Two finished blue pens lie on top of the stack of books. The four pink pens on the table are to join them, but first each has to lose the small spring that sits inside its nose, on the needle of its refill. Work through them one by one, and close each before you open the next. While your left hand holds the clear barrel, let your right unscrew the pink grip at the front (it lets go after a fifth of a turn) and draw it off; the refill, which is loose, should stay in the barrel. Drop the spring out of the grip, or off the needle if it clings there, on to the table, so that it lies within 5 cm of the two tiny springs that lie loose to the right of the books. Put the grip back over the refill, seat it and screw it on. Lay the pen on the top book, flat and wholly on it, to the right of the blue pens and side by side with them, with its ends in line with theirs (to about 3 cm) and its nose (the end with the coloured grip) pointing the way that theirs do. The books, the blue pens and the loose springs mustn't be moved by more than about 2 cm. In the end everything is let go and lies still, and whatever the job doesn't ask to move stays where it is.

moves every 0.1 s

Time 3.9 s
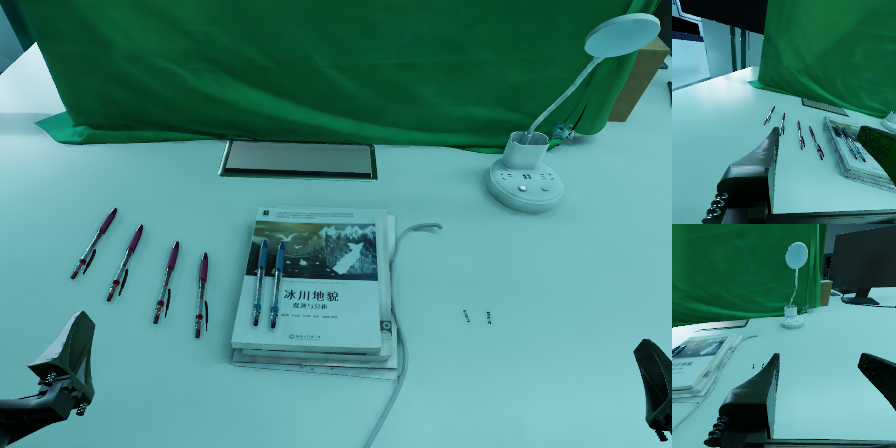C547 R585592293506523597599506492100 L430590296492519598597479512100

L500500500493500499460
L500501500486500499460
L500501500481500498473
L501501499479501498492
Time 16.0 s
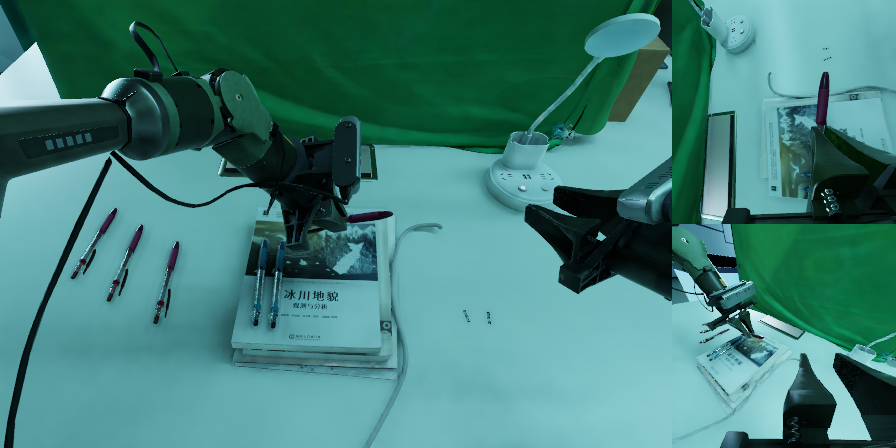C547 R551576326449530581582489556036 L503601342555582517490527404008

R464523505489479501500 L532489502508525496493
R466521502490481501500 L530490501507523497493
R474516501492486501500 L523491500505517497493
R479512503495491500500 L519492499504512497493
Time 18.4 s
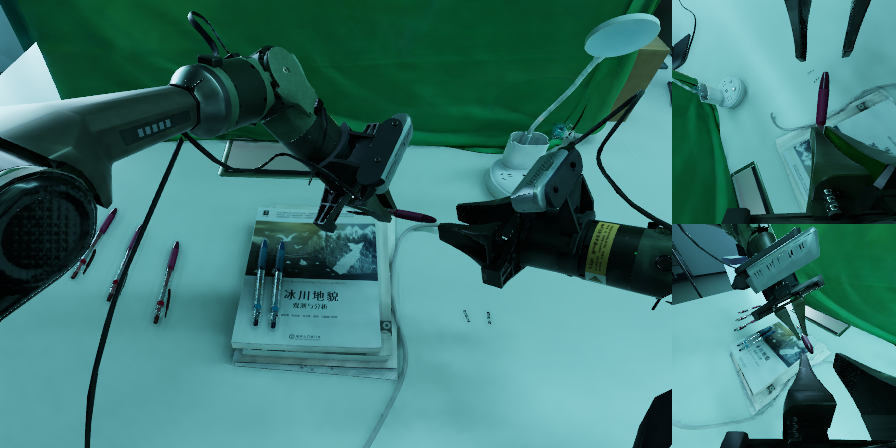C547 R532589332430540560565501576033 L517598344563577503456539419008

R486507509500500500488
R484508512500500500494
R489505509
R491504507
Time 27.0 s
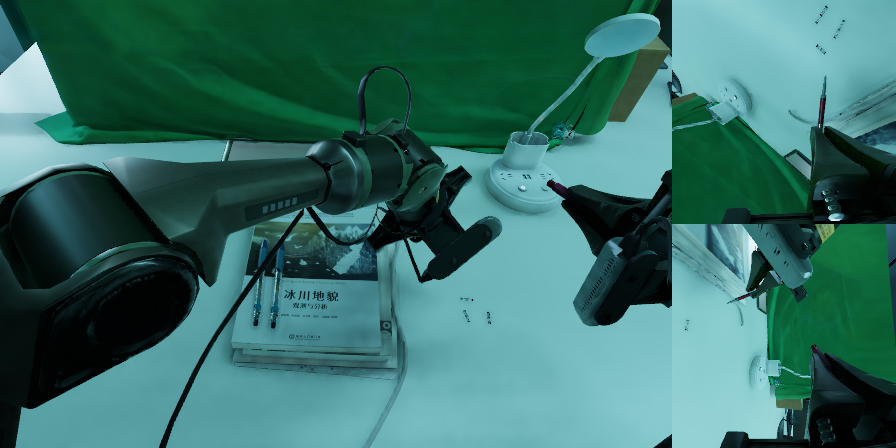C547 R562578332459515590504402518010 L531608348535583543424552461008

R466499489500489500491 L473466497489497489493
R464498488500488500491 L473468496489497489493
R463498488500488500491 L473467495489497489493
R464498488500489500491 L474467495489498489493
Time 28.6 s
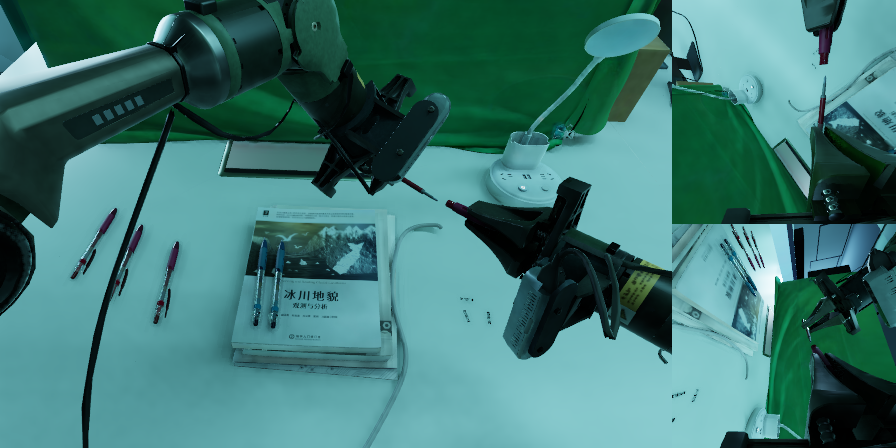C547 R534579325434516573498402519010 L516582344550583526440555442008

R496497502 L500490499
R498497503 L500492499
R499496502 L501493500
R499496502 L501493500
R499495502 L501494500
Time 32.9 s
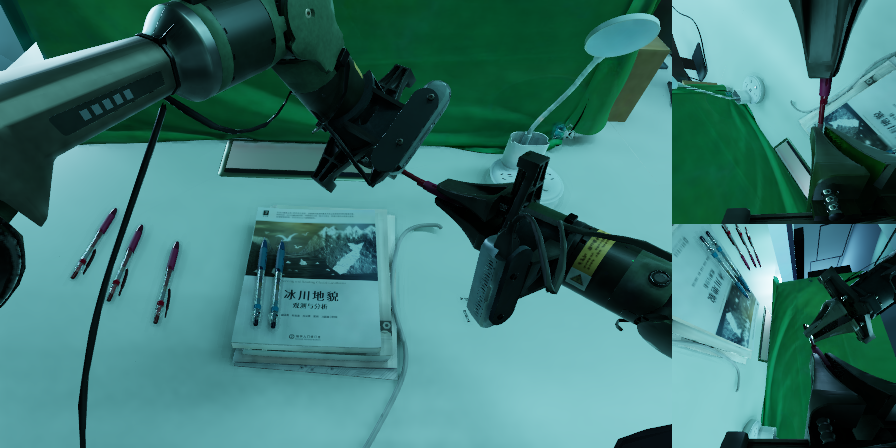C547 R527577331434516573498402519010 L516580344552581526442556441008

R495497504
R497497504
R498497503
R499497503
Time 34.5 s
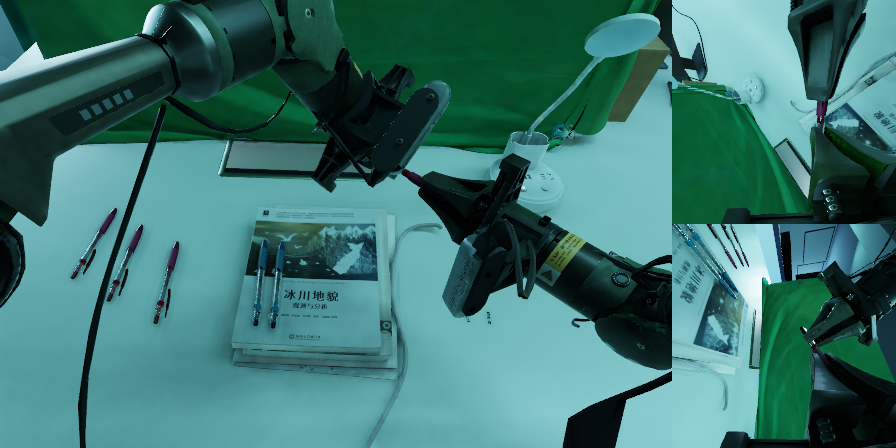C547 R523578336432504574505401510010 L516580344552581526442556441008

R495499504
R495499505
R494499506
R494499506
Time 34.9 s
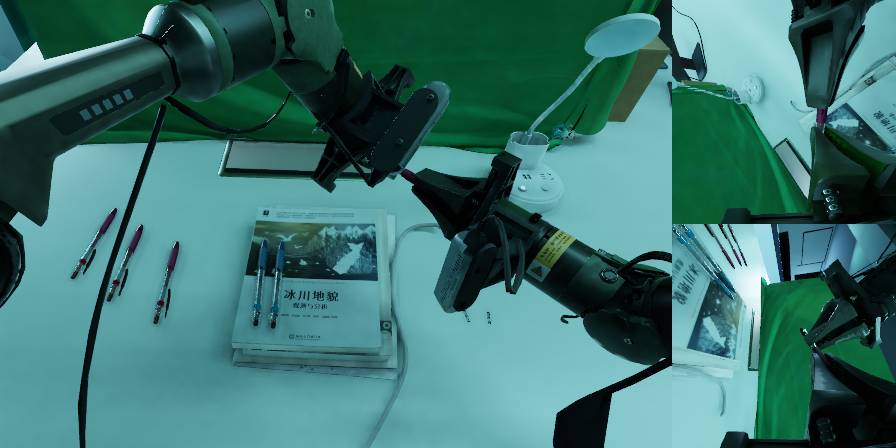C547 R522579337432503574506401510010 L516580344552582526442556441008

R496499505
R498499503
R499499501 L502499499
L503500498
L503500498
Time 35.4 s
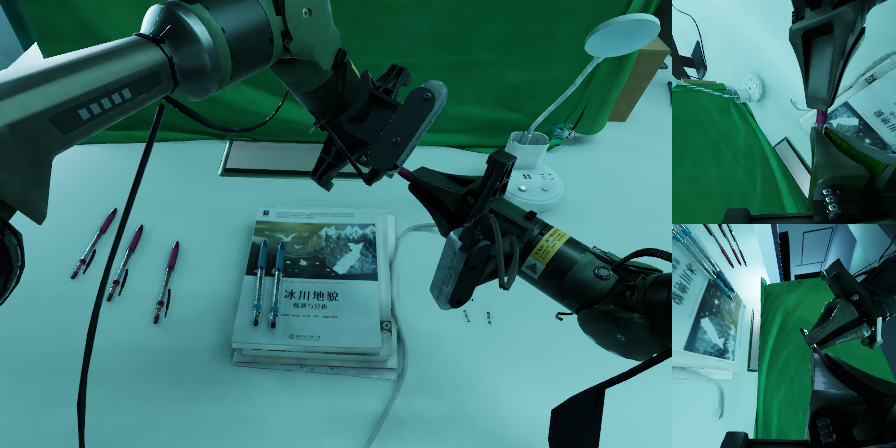C547 R521579338432503574506401510010 L515580345551582526442556441008

L502499499
L502499499
L502499498
L502500498
L502500498
L502500499
L502500499
L502500499
L502500498
L502501498
L501500499
L501500499
L501501498
L501501499
L501501499
hold
R500500500485500515491
R500500500470500531491
R500500500458501544491
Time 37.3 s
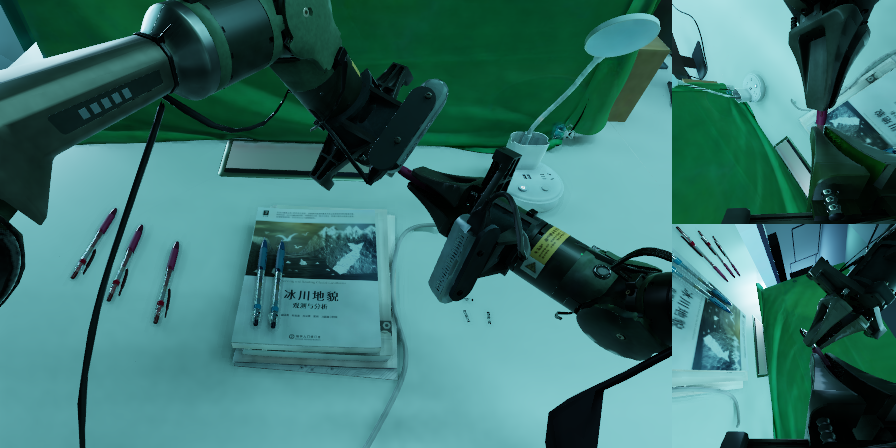C547 R521578338433503574525407527010 L516580345551581527442556441008

R500500500454501548491
R500499500454501549491
R500499500454501549491
R500499500454501550491
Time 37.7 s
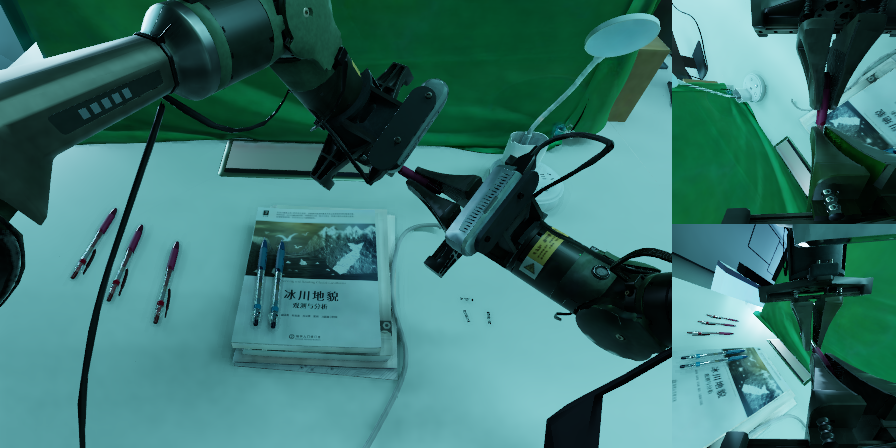C547 R521579338433504574565457562010 L516580345552581527442556441008

R501499500454501550491
R501498500468501534491
R501498501483501518491
R501498501493500509491
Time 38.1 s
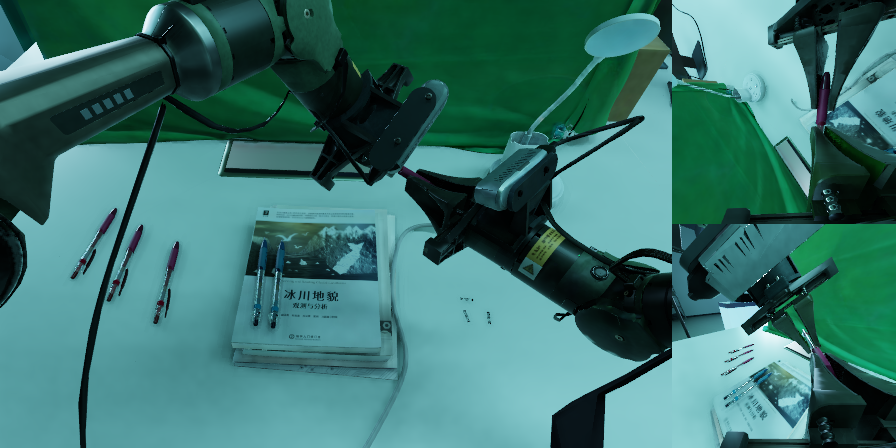C547 R521579338433505574574500568010 L516580345551581527442556441008

R501497501496500506491
R501497501497500505491
R501497500498500504491
R501497501498500504491
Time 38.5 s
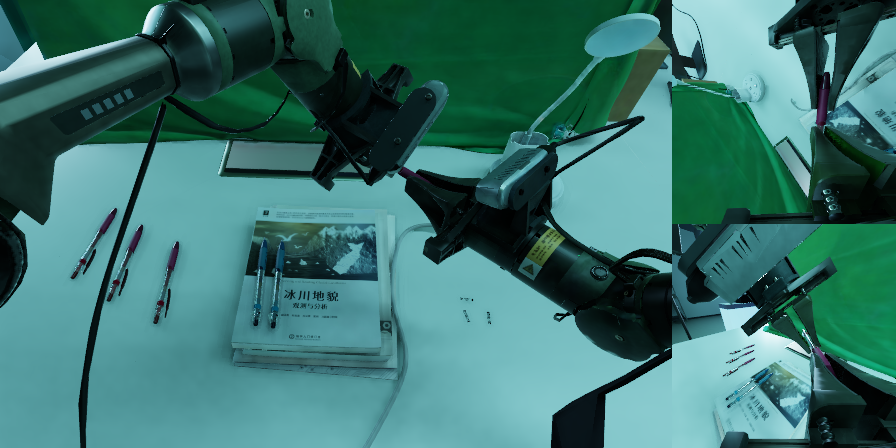C547 R521579338432505574574502568010 L516580345551581527442556441008

R501497501498500504491
R501497501498500504527
R501497500498500504527
R501497500499500503519
R501498499 L491500507
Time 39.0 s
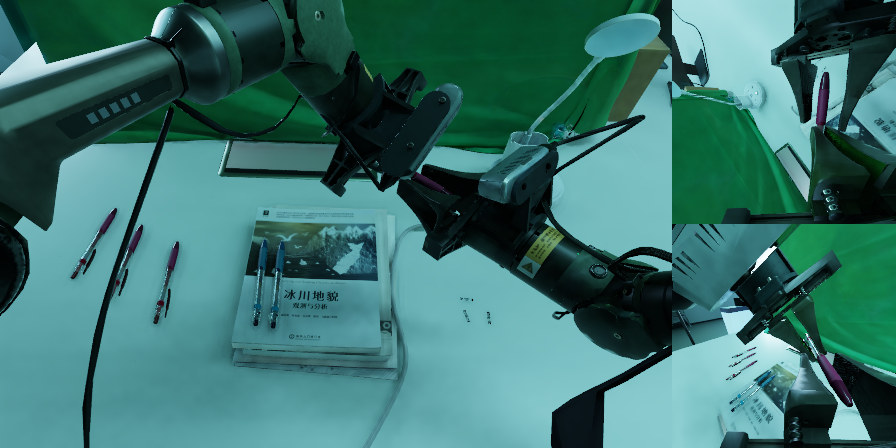C547 R521579338432505574574507567035 L519580342554581524441556442008

R501498499 L489501509501497502493
L490501508501498502493
L492500506
R503500498 L486500514
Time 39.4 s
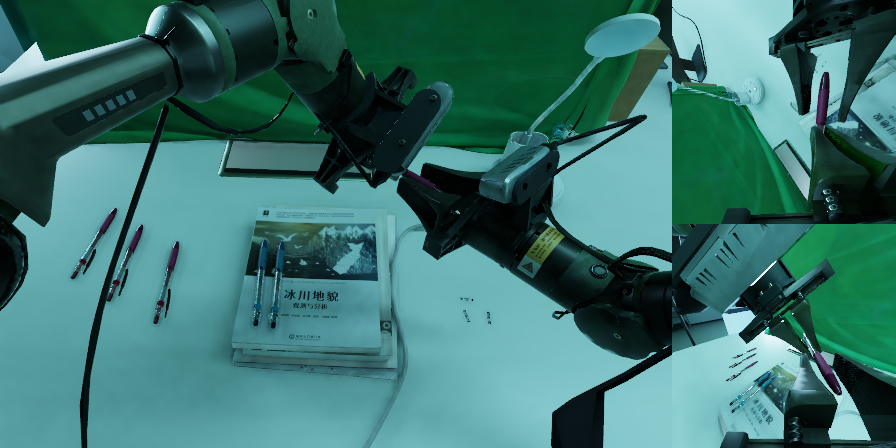C547 R521578338432504574574507567035 L516580344552582525441556441008

R504500496 L479501523
R506500494 L476504522499493499493
R506499493 L478509517496486498493
R507499492 L486512506493480497493
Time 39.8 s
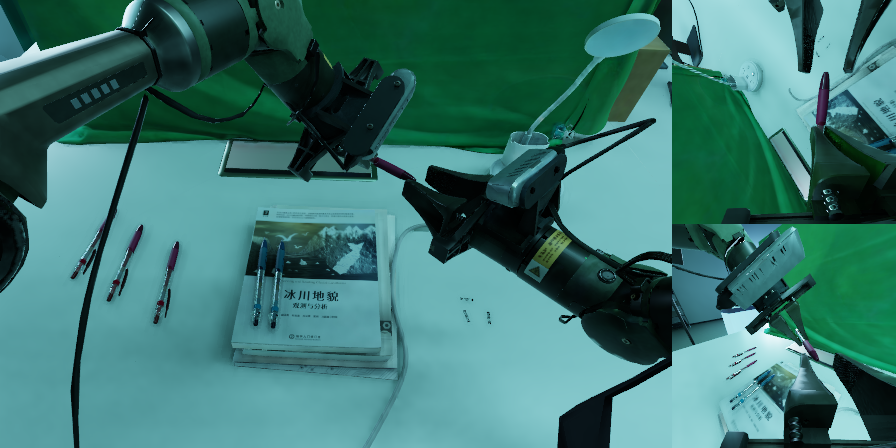C547 R522578337433504574574506567035 L508582350549583528447553434008

R508499491 L492510499493477496493
R508500491 L493508497494476496493
R507501491499500499500 L496507496494476496493
R506502493498499498500 L497507496494476495493
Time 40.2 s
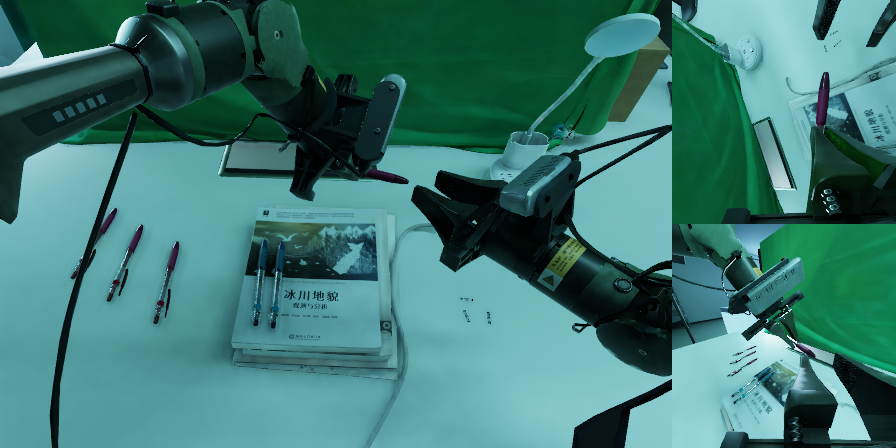C547 R524578335432504574574505567035 L505586349543584533469548418008

R506504494497499497500 L496507495494476495493
R505507496496499496500 L496507495495476496493
R505509496496499496500 L496507495495476496493
R504509497496499496500 L497507495495476496493
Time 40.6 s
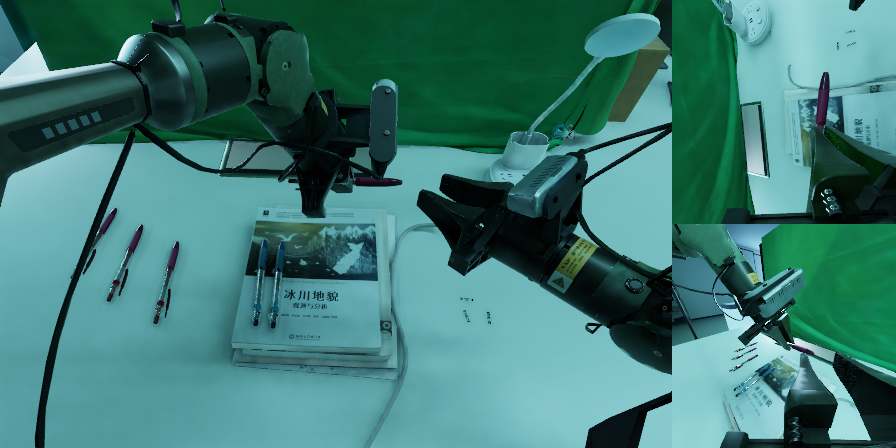C547 R526579334431507572573504569035 L502590347535586537494541409008

R504509497496498495500 L496508495495476496493
R503509498495498495500 L496508495495476495493
R503508498496499495500 L497507495495476495493
R503506499496499495500 L497507495494476495493
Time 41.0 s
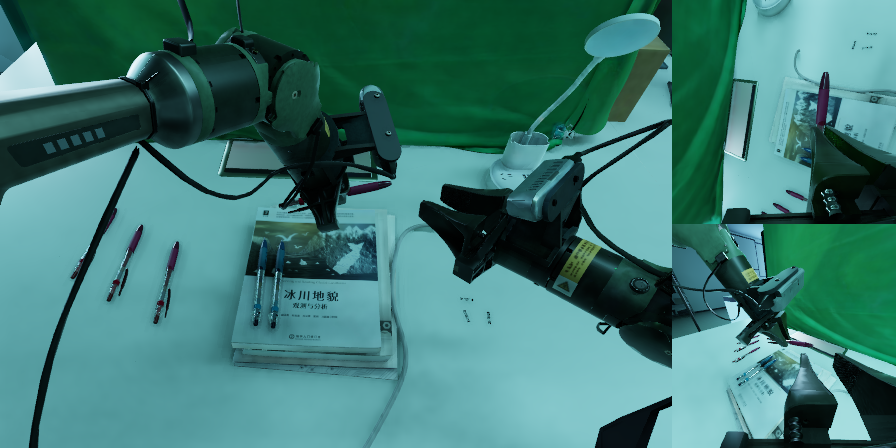C547 R526582333430514570571504570035 L500593345527588539521534408008

R503505500497499496500 L497507495494476496493
R503505501497499496500 L496509493494476496493
R503505500497499496500 L495511491493476497493
R504505501497499495500 L494513491492477497493
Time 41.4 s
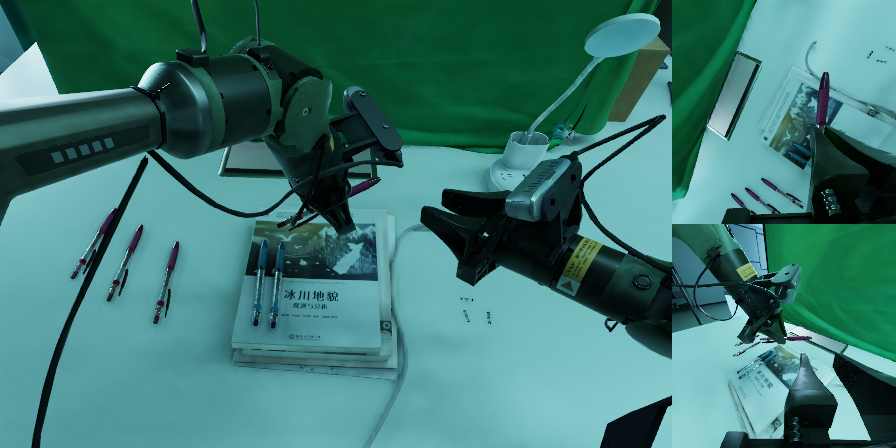C547 R527583332429519568570503571035 L498595343520590539548526416008

R504505500497499495500 L494513491492477497493
R504505500497499495500 L494514491492477498493
R503505500497499496500 L494515491492477498493
R504504501497500496500 L494516491491477498493
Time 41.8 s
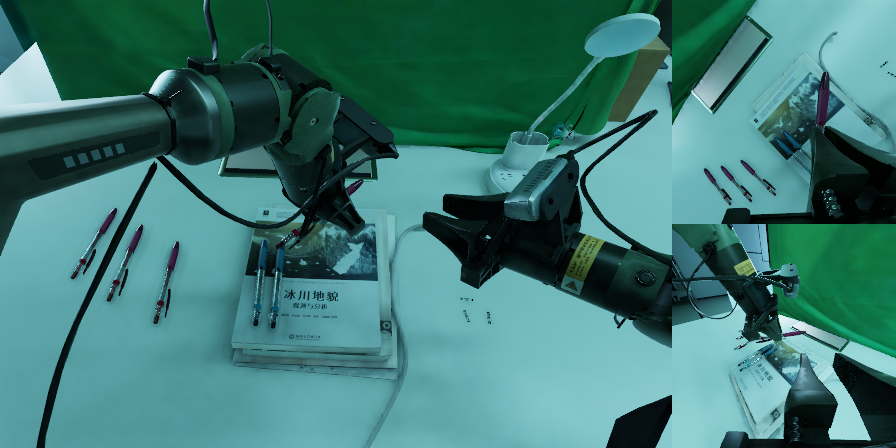C547 R527585332429524566568502573035 L495598341512592536570518431008

R504504501497500496500 L495516491491477498493
R504504501497500495500 L495516491491477498493
R504505501497500495500 L495514491492476498493
R504505501497500495500 L495512492493476498493
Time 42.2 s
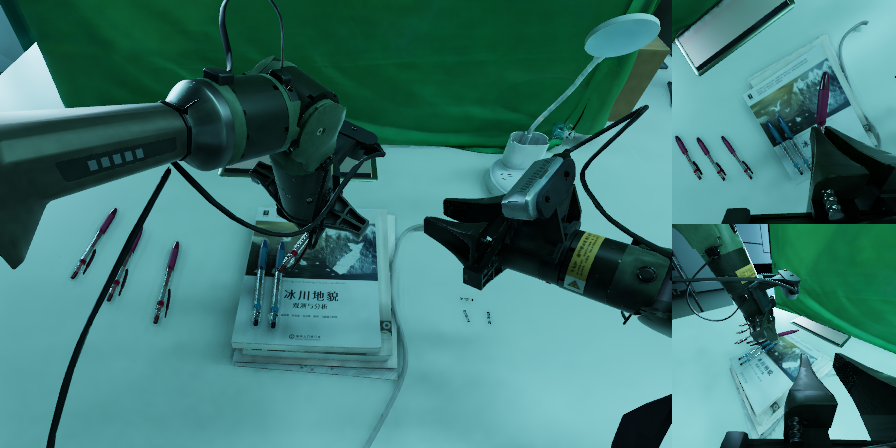C547 R528587332429529564567502574035 L492603338505595529587510451008

R504505501497499495500 L496511493493477497493
R505504501497499496500 L496511493493477497493
R505504501497500496500 L496512493493477497493
R505505501497500495500 L495514493492476497493
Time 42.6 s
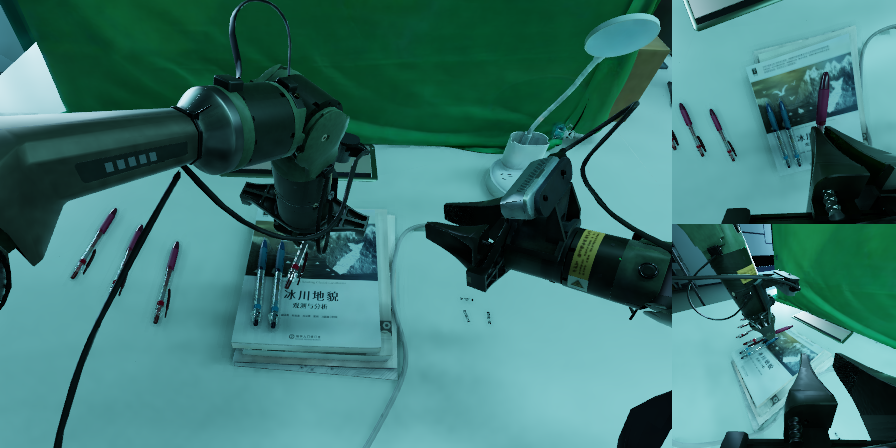C547 R529588331429534561566502575035 L491606336500597524597506475008

R505505501497500495500 L494515493492476497493
R504503502498500496500 L496517495493482498493
R504502502499501497500 L498518496495488498493
R504501502 L499517497497493499493
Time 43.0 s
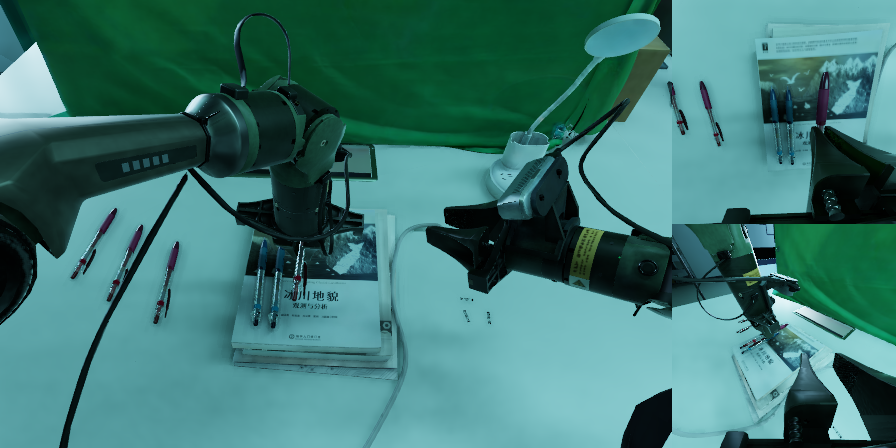C547 R529590331429537559564501576035 L489610335498598517600503494008

R504501502499501498500 L499516497498496499493
R504501502 L501514499499497499493
R503500502 L502513500
R503500503 L502513500499497499493
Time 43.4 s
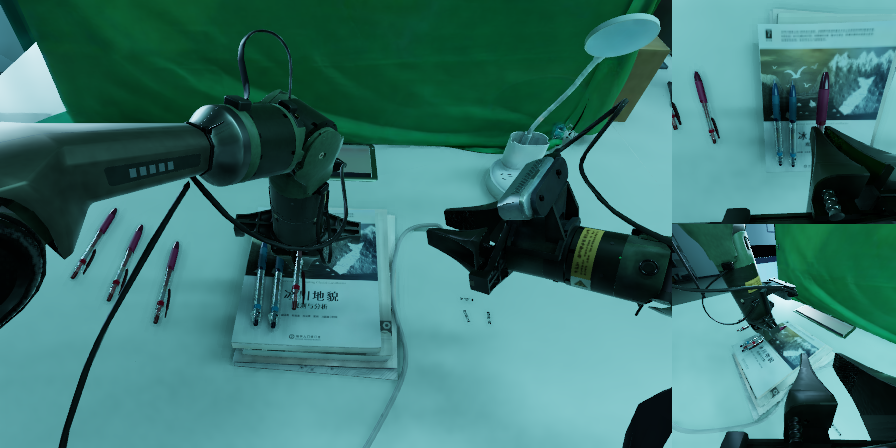C547 R529590331429539559564501577035 L488613334497599516600503498008

R503500503500502498500 L501513500
R503500502 L501511500
R502500501 L502508500
L502506500
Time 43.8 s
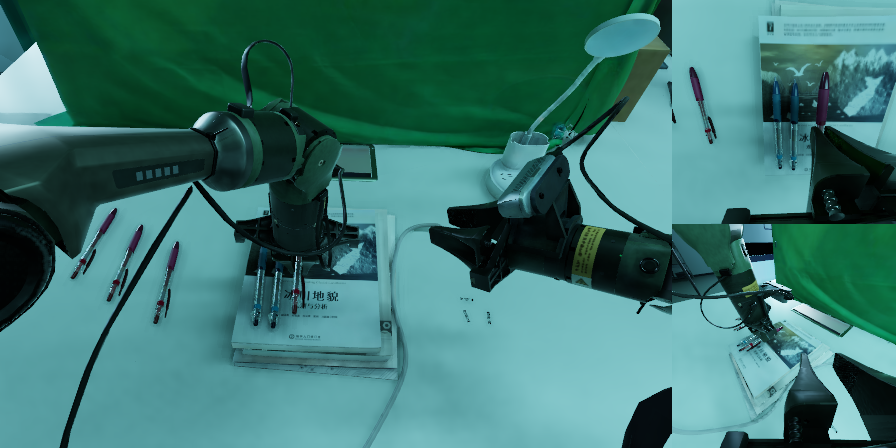C547 R530590332430540560565501576035 L488615334497599515600503499008

L502505501
L502505500
L502505500
L502504500
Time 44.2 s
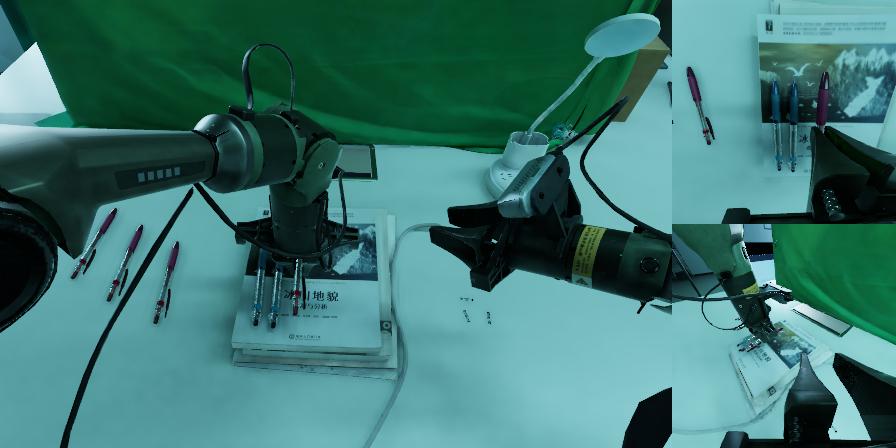C547 R530590332431540560565500576035 L488616334498599515600503499008

L501502500
hold
hold
hold
L499502499
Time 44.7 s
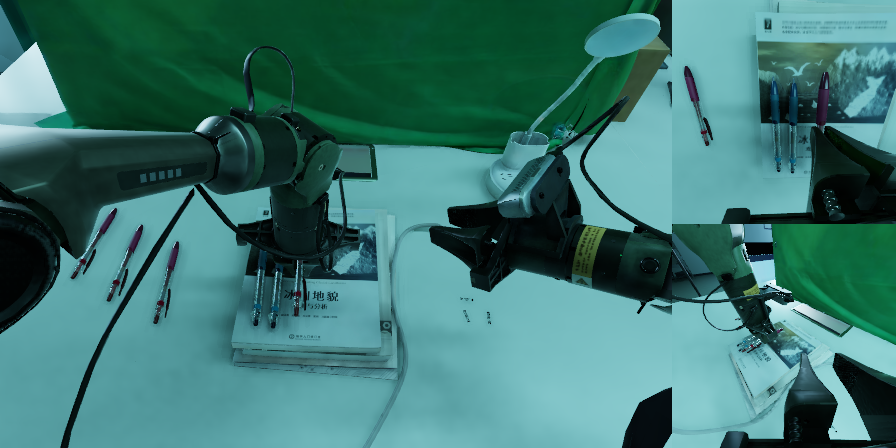C547 R530590332431540560565500576035 L488617334498599515600502499008

L498505498
L497505497
L497506498
L497506499
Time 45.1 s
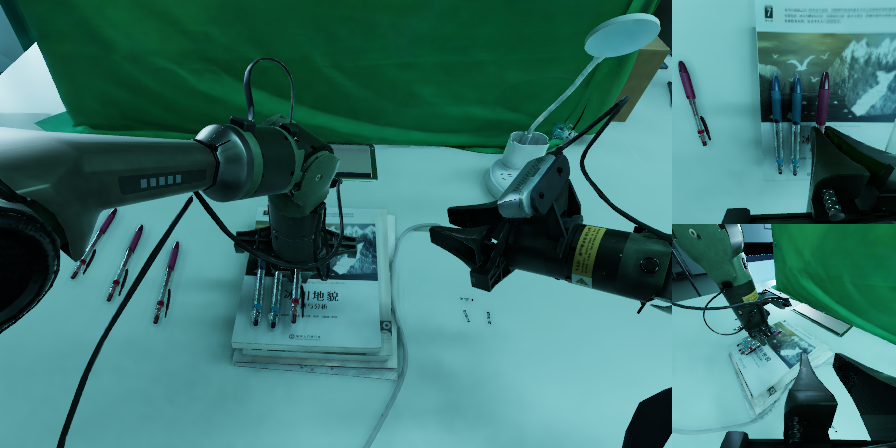C547 R530590332431540560565500576035 L488619333498599514600502499008

L498503500
L499503500
L500505501
L500506501
